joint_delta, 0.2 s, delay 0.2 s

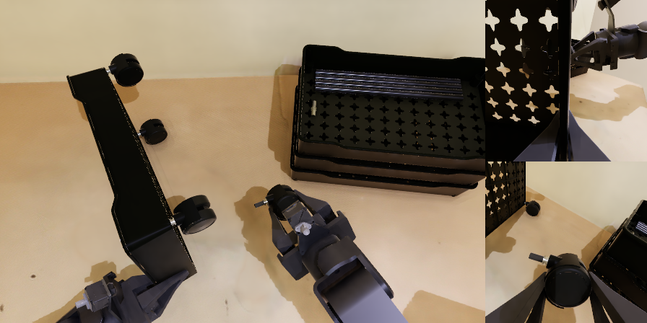R joints -37 28 76 -101 -28 -37 29, 470 -23 142, 82 41 -39, 52 -82 24, 43. L joints 3 -34 -25 86 33 -38 13, 378 135 108, 56 -83 2, -82 -55 15, 4. Camera 279 36 692, 43 1 -90, 0 -100 -1

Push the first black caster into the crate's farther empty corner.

R586443555592585474363457 L500500500500500500500496
